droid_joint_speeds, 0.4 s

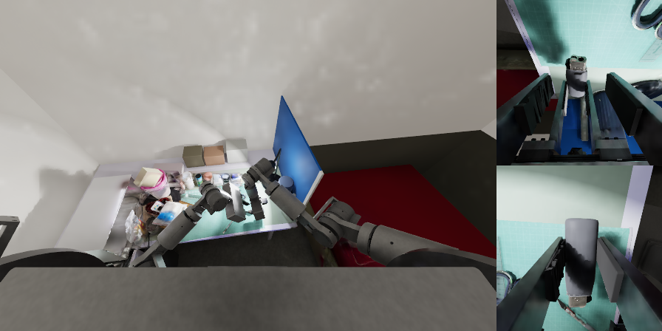R joints 137 -105 -112 -43 -9 103 119, 450 -59 69, 4 -19 -98, -98 -21 0, 27. L joints 68 108 -63 -76 -7 81 -150, 442 -3 98, 12 -53 -84, 98 21 0, 49. Torso joints 153. Base. Camera 62 -1 897, 64 0 -77, 0 -100 0

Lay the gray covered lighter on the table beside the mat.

[-0.34, 0.37, -0.05, -0.76, 0.09, 0.28, -0.20, 0.81, 0.02, -0.02, -0.01, -0.31, 0.00, 0.28, -0.01, 0.48, 0.000, 0.000, 0.000, 0.002]
